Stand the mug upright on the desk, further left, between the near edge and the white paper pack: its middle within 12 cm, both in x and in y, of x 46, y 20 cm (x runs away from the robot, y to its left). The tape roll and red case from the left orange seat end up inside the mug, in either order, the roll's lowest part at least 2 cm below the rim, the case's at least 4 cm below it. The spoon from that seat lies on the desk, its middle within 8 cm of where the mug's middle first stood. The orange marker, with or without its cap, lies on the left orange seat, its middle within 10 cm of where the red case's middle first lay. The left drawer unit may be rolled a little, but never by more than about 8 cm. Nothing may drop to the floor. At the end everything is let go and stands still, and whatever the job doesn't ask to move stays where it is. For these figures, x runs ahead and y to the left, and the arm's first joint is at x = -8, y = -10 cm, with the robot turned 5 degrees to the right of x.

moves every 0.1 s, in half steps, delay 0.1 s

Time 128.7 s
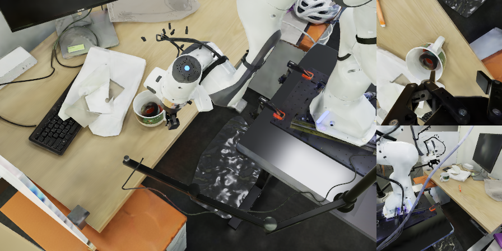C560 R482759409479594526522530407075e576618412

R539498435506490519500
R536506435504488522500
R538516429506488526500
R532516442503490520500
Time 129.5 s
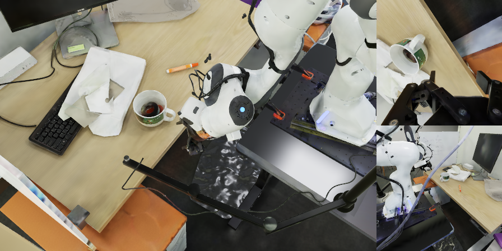C560 R495764390456585527524541412075e581617401

R504564446491494509500
R493572444485494507500
R486582436483492507500
R482570446487494505500
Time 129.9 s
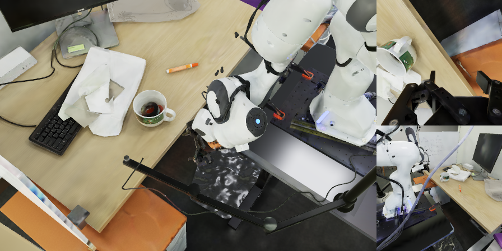C560 R498771385451584523524538411075e578620397

R476580444484496501500
R471588440478498499500
R466598437474498499500
R469584451478500497500
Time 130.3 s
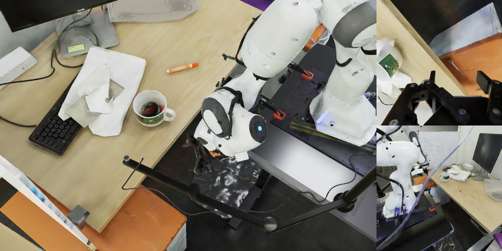C560 R497781378448584515524531408075e570628393

R461590458477504498500
R455594460476508500500
R446600459472510502500
R453584466477508501500
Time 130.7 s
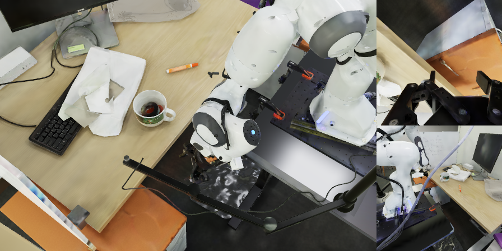C560 R494790375448585508522523405075e563635394

R444586472478514507500
R434586475479518512500
R431584476478520514500
R426588479480524518500
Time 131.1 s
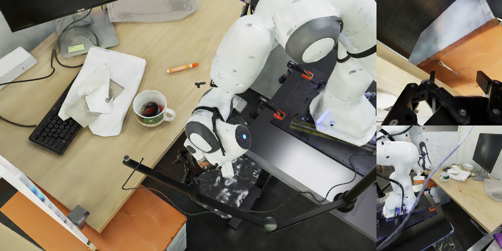C560 R486801373444583504513513402075e554645398

R422590486480530520500
R433578487484526518500e449594537
R435574488486524520500e453594538
R437566492487524518500
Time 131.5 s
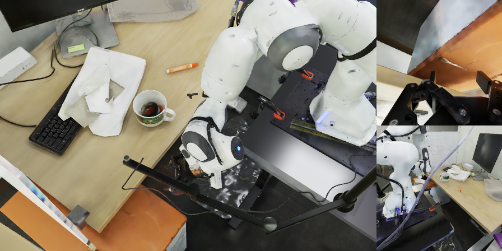C560 R477810373436576507499508400075e547655400

R445556495490520515500
R450550494492518511500
R457546491495516511500e475570531
R461542492496516509500e476566537
